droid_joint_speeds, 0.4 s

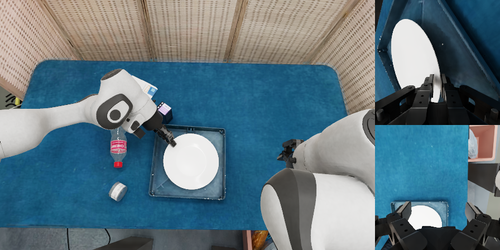R joints 0 -41 1 -154 1 113 45, 331 -242 301, 1 0 -100, -100 -2 -1, 85. L joints 62 68 -69 -122 35 125 141, 471 73 52, -34 -53 -78, 45 63 -63, 11. Camera 216 -14 875, 37 4 -93, 10 -99 0

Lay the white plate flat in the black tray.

[0.00, 0.00, 0.00, 0.00, 0.00, 0.00, 0.00, 0.00, -0.02, -0.02, 0.02, 0.00, -0.04, 0.01, 0.03, 1.00]
